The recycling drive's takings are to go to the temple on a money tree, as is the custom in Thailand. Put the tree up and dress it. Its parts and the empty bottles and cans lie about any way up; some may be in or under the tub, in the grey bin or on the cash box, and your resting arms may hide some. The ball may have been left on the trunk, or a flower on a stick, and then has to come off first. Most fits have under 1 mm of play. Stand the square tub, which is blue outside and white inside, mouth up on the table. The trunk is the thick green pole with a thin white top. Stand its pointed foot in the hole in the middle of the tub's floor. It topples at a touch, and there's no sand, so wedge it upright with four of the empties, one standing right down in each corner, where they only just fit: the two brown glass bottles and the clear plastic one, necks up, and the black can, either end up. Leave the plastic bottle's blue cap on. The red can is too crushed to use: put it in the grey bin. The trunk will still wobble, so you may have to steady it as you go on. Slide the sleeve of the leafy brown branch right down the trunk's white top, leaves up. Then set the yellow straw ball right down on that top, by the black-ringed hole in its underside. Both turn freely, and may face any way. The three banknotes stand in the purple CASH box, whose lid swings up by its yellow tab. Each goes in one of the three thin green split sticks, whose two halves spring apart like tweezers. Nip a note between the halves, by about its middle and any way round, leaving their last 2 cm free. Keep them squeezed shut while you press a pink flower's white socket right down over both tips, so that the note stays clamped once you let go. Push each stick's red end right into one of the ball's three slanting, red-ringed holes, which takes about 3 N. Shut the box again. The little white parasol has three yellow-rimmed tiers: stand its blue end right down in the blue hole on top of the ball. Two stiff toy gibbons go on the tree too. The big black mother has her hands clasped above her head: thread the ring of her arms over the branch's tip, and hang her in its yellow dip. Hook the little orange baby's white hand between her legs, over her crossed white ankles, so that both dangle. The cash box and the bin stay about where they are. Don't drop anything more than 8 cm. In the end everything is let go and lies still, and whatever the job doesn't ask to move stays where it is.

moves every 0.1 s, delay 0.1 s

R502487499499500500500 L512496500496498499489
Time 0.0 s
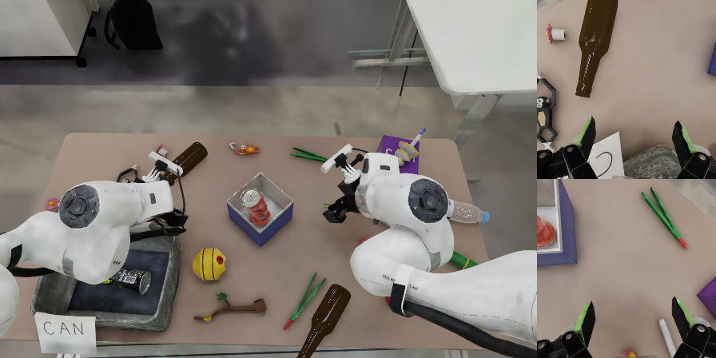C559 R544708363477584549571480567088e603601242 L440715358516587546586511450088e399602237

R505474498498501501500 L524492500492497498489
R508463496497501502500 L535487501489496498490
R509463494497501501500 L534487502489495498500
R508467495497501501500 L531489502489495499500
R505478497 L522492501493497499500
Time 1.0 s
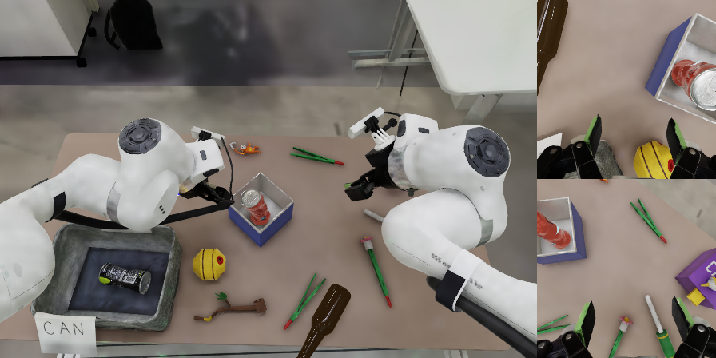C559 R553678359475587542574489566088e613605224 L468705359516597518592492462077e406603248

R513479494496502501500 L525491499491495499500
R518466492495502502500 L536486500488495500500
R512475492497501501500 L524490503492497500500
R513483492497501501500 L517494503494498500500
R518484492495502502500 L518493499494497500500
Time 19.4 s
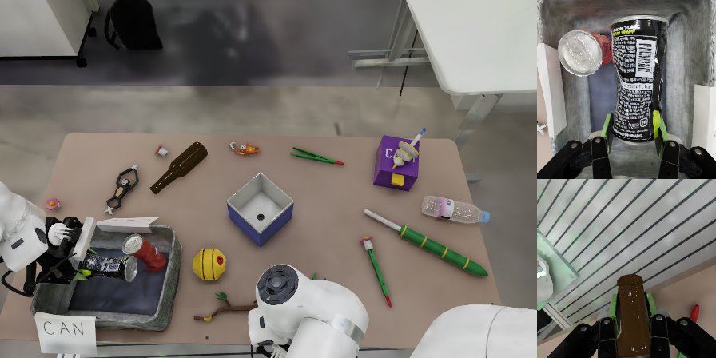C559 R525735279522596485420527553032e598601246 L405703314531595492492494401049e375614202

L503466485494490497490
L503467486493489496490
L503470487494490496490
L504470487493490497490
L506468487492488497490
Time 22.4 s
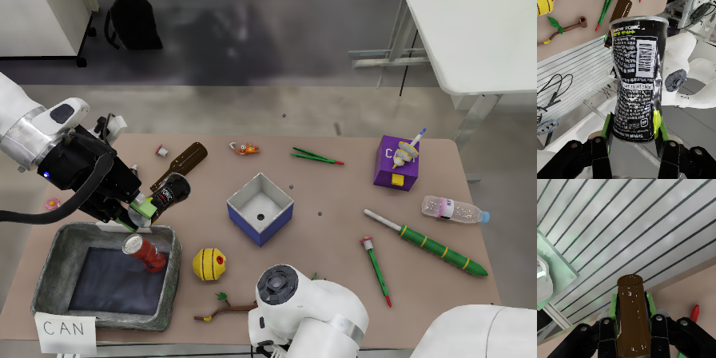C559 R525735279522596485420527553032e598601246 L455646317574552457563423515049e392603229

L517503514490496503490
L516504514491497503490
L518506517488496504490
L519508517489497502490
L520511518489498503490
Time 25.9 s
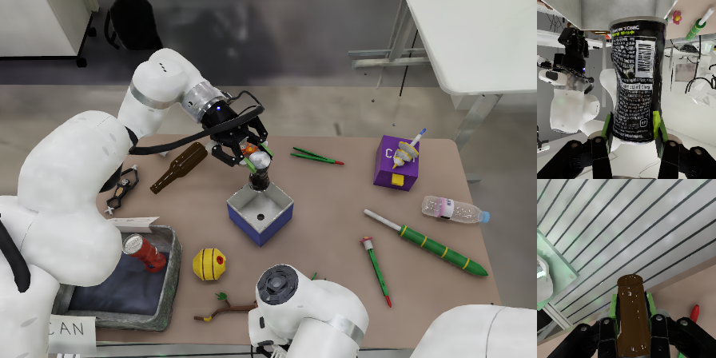C559 R525735279522596485420527553032e598601246 L499682368570526434569500573049e417639304

hold
hold
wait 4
L499506501497500497490
L499511502494500493490
L500516503495500493490
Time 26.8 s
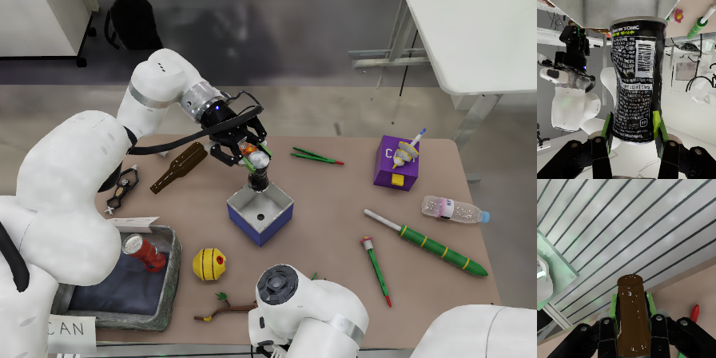C559 R525735279522596485420527553032e598601246 L499684368571521433569500573049e417640305

L500515502498500497490
L501510500
L501512500
L501522501
L501528500
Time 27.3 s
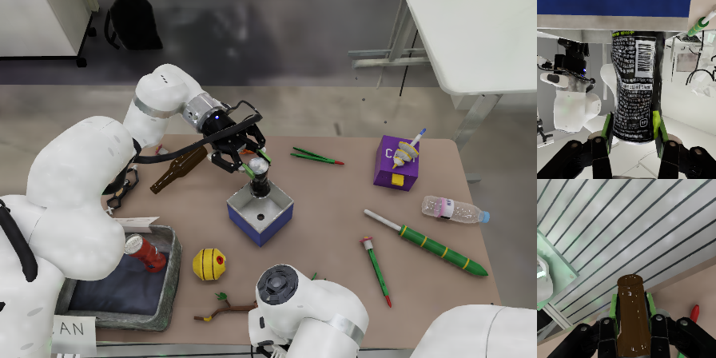C559 R525735279522596485420527553032e598601246 L498691368571518432569500573049e417644308

L501529500
L501524500
L501520501
L500511500
L500510500
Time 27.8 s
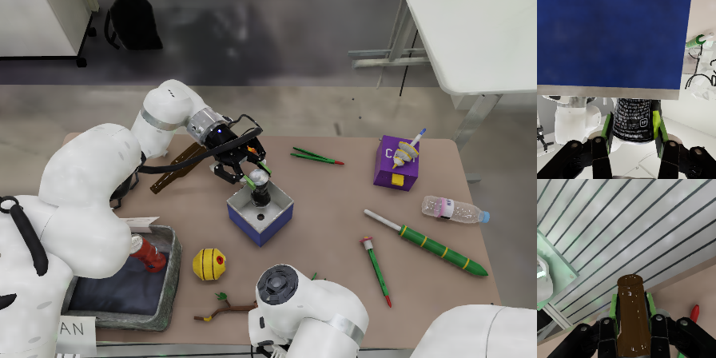C559 R525735279522596485420527553032e598601246 L499703368572517432569500573049e417649310

L500509501
L501512501
L501510501
L501507500
L500506500
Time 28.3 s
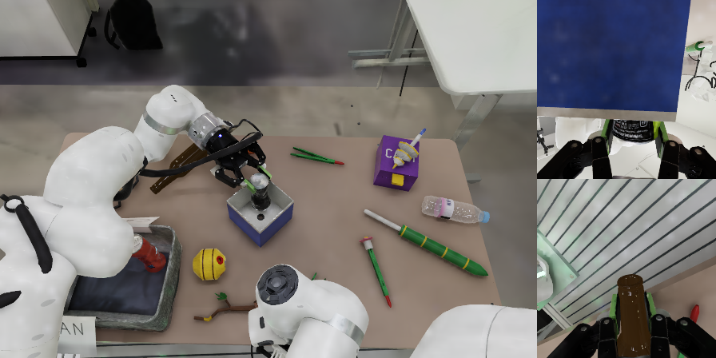C559 R525735279522596485420527553032e598601246 L499707368572517432569500573049e418651311

L500508500
L501509501
L501506501
L501503501
hold
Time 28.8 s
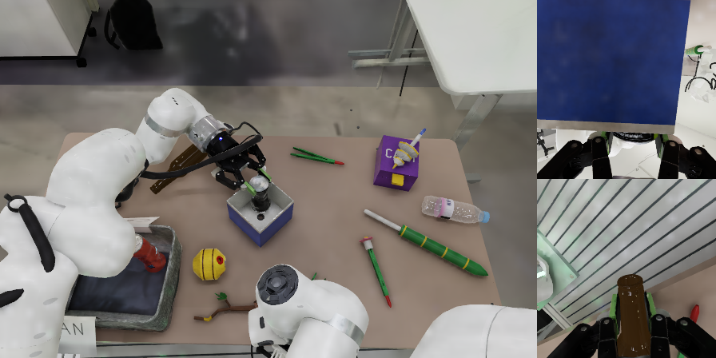C559 R525735279522596485420527553032e599601245 L499709368572518432569500573049e418652312

hold
hold
R500486500 L500501500500500499524
R500471501500500501490 L500500500500500499524
R498460505498501504490 L500500500500500500524
R497460507496502505490 L500499501500500500518
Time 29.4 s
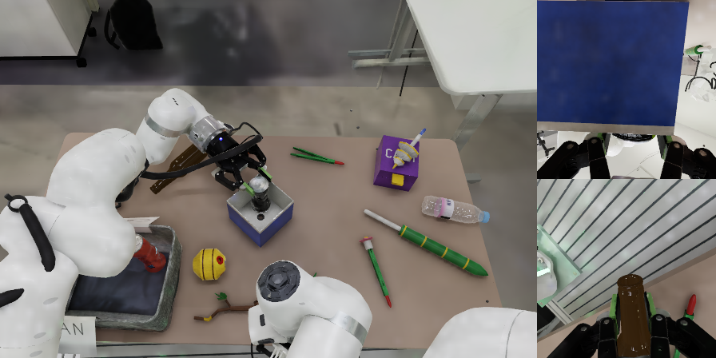C559 R525725279520597485419525554032e603601243 L499710368572517432569500573064e418652312

R497469508494502505490 L500499500500500500509
R494469510494502506490
R493467510493502508490
R494464513493503509490
R496477508495502505490
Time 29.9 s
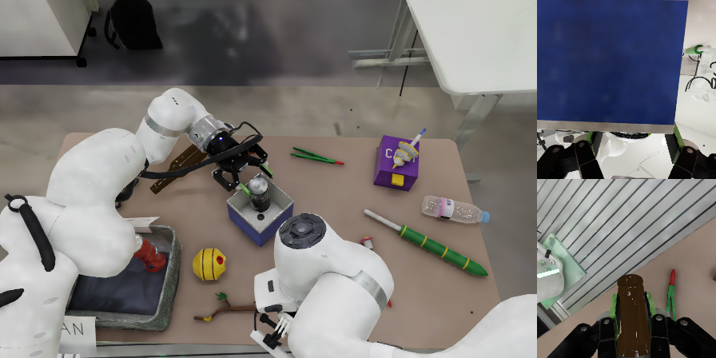C559 R522708285507596473419521555032e611602241 L499710368572517432569500573073e418652312

R494479510495501505490 L497495503
R492476512494502507490 L494491505
R490466519492504511490 L492487508
R496478512495502506490 L495493504
R494483511495501506490 L495491505
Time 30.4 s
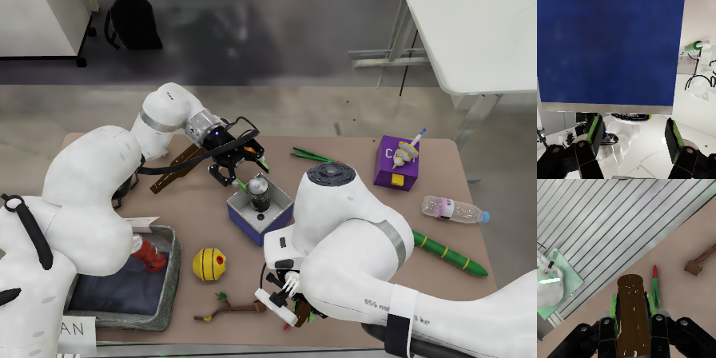C559 R520696292493593464420517557032e613602242 L496706371572517433569499573073e416652312

R490480515493502508490 L493487508
R489471523491504511490 L490482511
R491473524491503510490 L490491507503500500484
R487477522492503510490 L492502503506501499484
R487480521492503510490 L493506500507501499487
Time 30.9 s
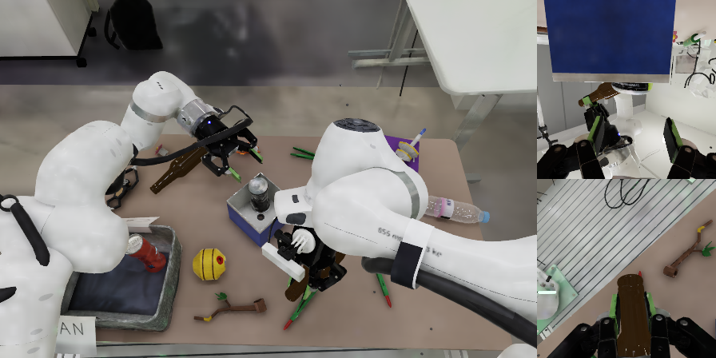C559 R514685301477585453421512560032e610602247 L492701374572520433569496572062e414652312

R489480524491503510490 L487504502510502499500
R488480525491503511490 L482505503514503499500
R489484523493502510490 L484505502512503500500
R489486524492502510490 L484505502512503499500
R487484525491503511490 L483508503514504498500
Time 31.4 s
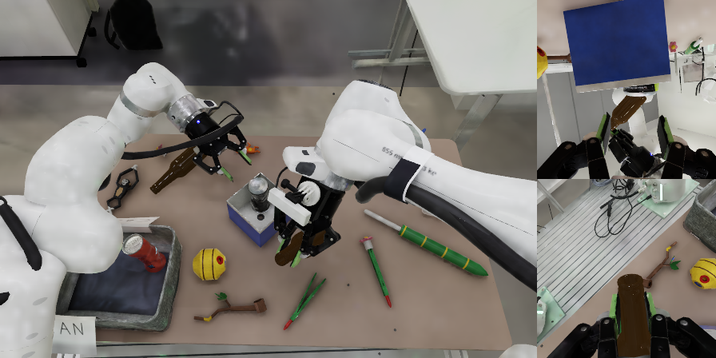C559 R510678313460572443423507563032e602602256 L485703375569531435572480567058e413647310

R488486524492503510490 L484506503512503500500
R490489525492503510490 L484504502512503500500
R486488525491504512490 L483507502515505499500
R490490523493503510490 L485507501511504500500
R491493525492502510490 L484504502511504500500
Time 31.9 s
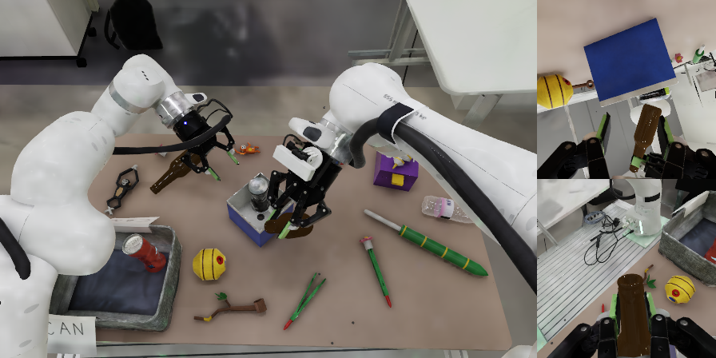C559 R504673325445555437426504567032e594604265 L476706376565545439576466556058e412642308

R486489525490503512490 L481508504515506499500
R484489534487505516490 L474509504518508500500
R489495534488504516490 L475505503517508500500
R487494529488504516490 L477508503516508500500
R486492527488505515490 L477509503516509500500
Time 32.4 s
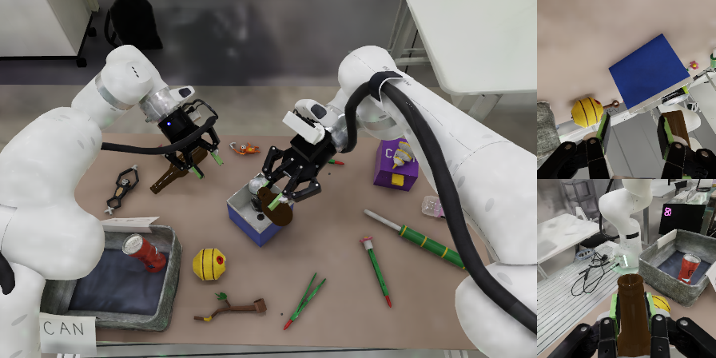C559 R497670340429523433431501573032e583612280 L464709379558561447581451532058e411635303

R490494523490504513490 L476508504516510501500
R492496518491503512490 L476507504516510501500
R494495511494502508490 L476507504516511501500
R495495509496502506490 L476509503516511502500
R499496504 L476508503515511503500
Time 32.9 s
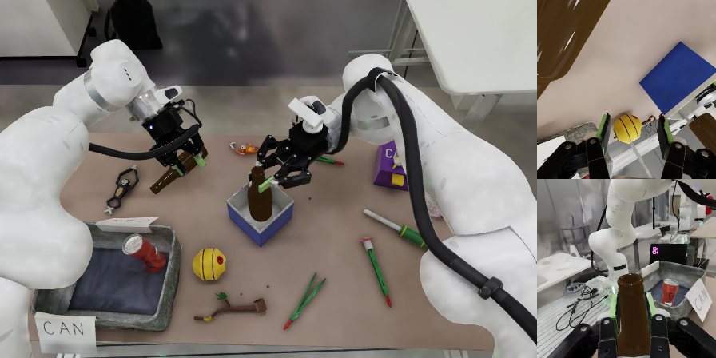C559 R494669348423502436436501577031e579619290 L451713381547576456585448501058e410628297

R499495502 L477507503515511502500
R500498501 L475507504514512502500
R500498501 L475508504514512503500
R500498501 L476507504514513504500
R500498501 L477507504514513504500
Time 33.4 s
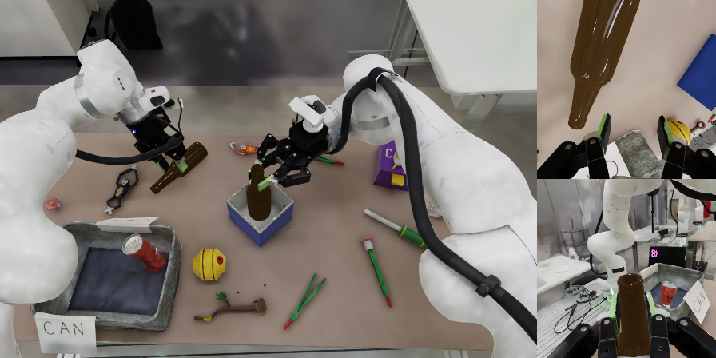C559 R494669349423501436436501577031e579619290 L439716384535588469584456469058e409622291

R500498501 L485504501507508502500
L487504502506507502500
L486504504507509502500
L484505503508508503500
L492502500505504502500
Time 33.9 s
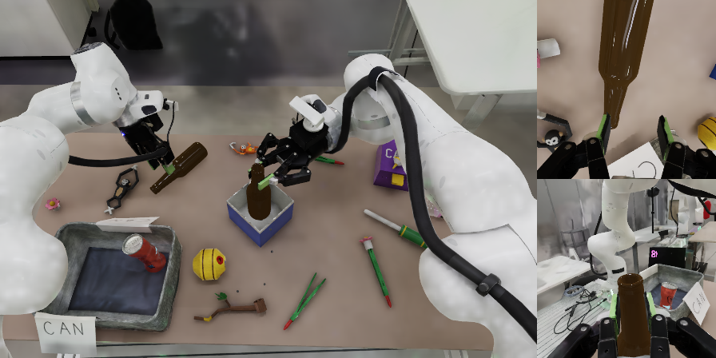C559 R494668349423500436436500577031e579619290 L431718385527593476580465451058e408619287

L494502501504504502500
L493502502504505502500
L490502502504505502500
L491501501504504502500
L493501501504504502500
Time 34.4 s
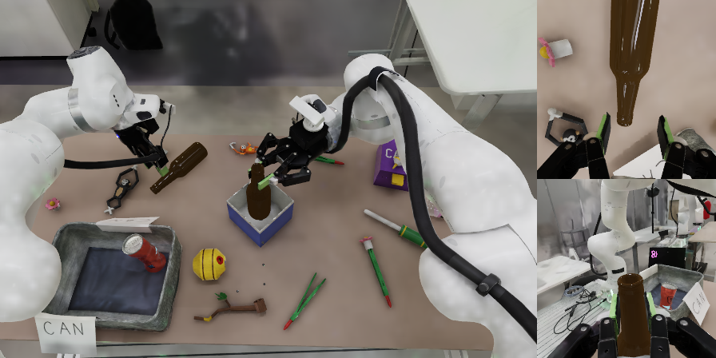C559 R494668349423500436436500577031e579619290 L427719385523596481577471443058e408617285

L493502502504504502500
L494502501503503501500
L497501500
hold
hold
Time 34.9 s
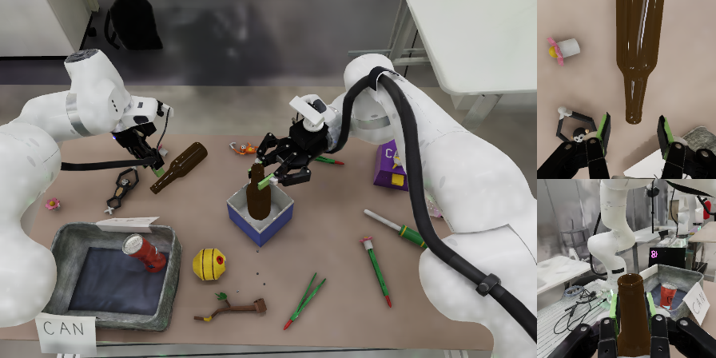C559 R494668349423500436436500577031e579620291 L425720386520597484575474439058e408616284

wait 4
R500507500 L501508499
R501514500 L503516498
R501519500 L505525497
R501517499 L507527497
R500514499 L506523497
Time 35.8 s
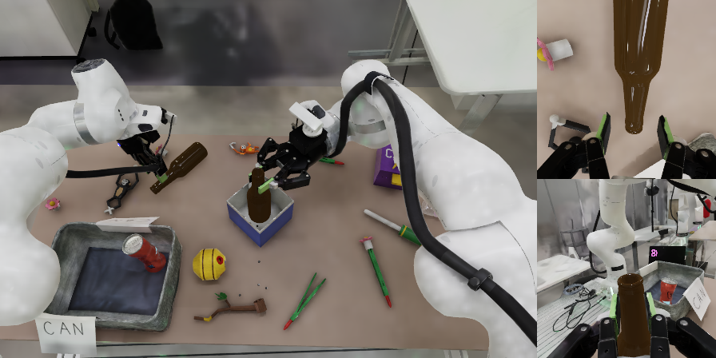C559 R494674349423500436436501577031e577621293 L427728384520597484575474439058e408617285

R500515499 L505519498
R500524500 L503513499
R501530499 L503511499
R501531499 L502506500500500500460
R500525499 L502503500500500500460
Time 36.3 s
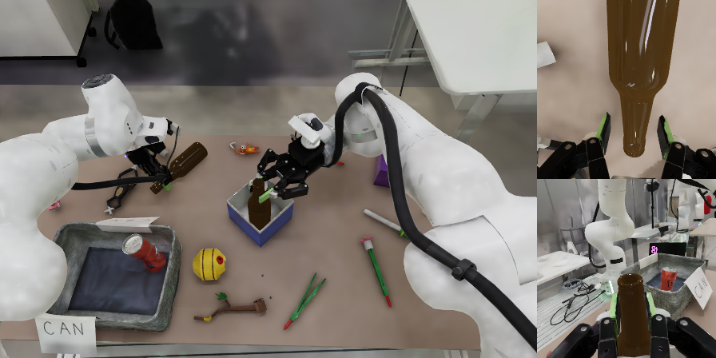C559 R494685349423500436436501577031e576624295 L428734383520597484575474439057e409618286

R500519500 L501501501500500500460
R500511500 L501501501500500500460
R500510500 L501501501500500500464
R500510499 L501501501500500500469
R500512499 L501501501500500500469
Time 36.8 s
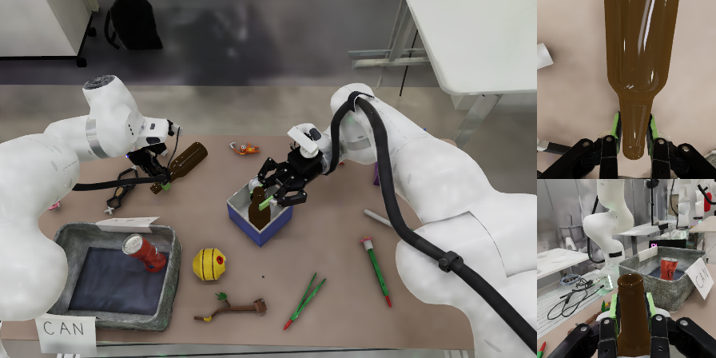C559 R494693349423500436436501577031e574628298 L428735383520597484575475438031e410618286

R501510499 L500501501500500500469
R501506500
R501505500
R500508500
R500510499
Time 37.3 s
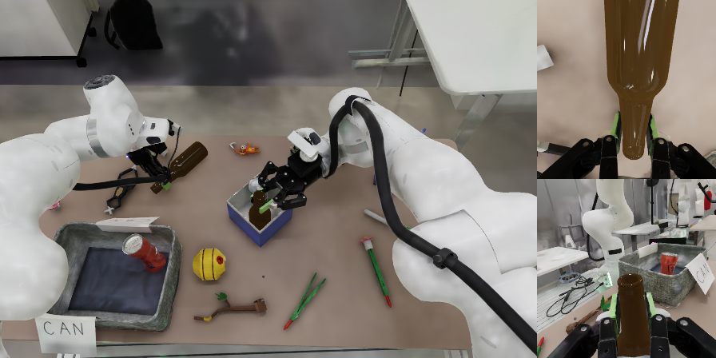C559 R494696349423500436436501577031e574629299 L428735383520597484575475438031e410618286

R500506500
hold
hold
R500502499
R500502499
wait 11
R500501500500500500524 L501486500499500499490
R501501500500500500524 L501472499
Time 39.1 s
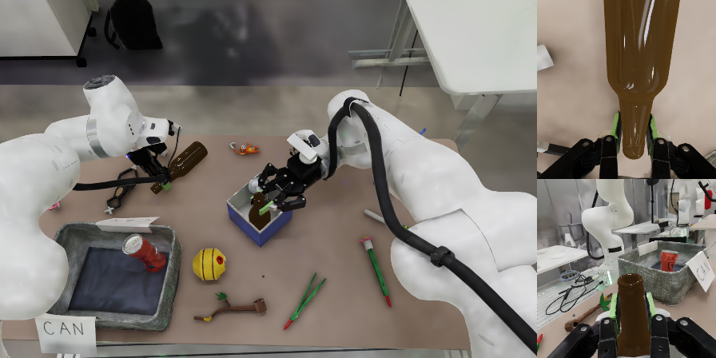C559 R494698349423500436436500577032e574630300 L428735383520597484575474439031e409618286

R501501500500500500524 L504458499497498499490
R500496501499500501516 L505455496495496499490
R499495502499500500508 L505464497495496499490
R500497501 L506466498494496499490
L509462496493495498490
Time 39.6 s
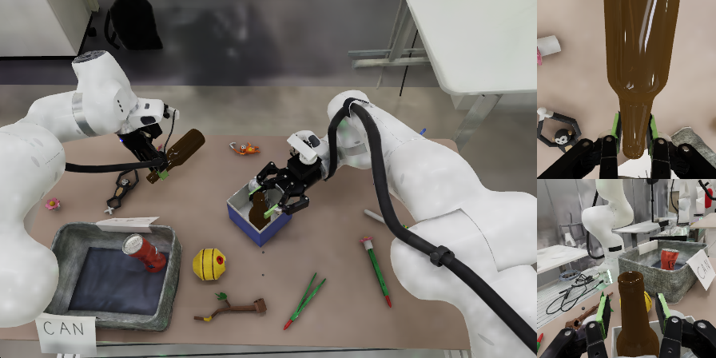C559 R494698349423500436436501577056e574630300 L430717382523595478578469446031e408616284

L511458495492495498490
L506473498495497498490
R504498504 L507476497494496499490
R509496507 L511471495492494498490
R512494510 L514458494491494498490
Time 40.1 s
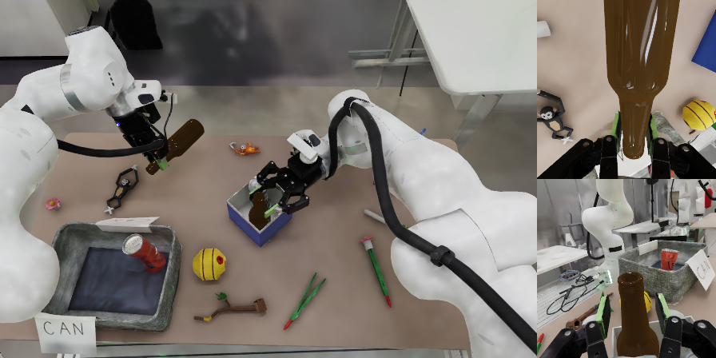C559 R495697350423500436436501577056e574630301 L434703380528591468581460458031e408617286

R508497506 L508470497495497499490
R508498507 L509476496493496499490
R512496509 L514473494490494499490
R517493513 L516462494489494498490
R521498509500499497500 L516461493489494499490
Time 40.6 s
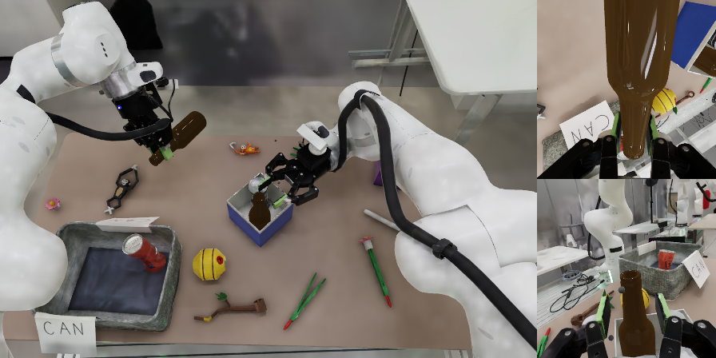C559 R500695354423500436436501577056e576630302 L440690378532585459584454471031e408620290

R522505502500499493500 L518465491488493499490
R518506499501499493500 L516472494490495499490
R524503500501499492500 L515474494491496500490
R530505500500499489500 L515475492489495500490
R537507500500499487500 L518474491489494500490
